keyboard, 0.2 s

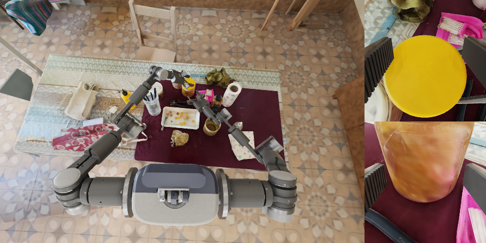R 78 1215 640, -41 44 80, 89 0 46, 72. L 68 1117 683, 65 72 24, 35 -1 -94, 66. Camera 1271, 1 94 33, 100 -1 0

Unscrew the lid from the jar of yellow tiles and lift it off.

R> a4 f3 w8 z2 L> f12 s2
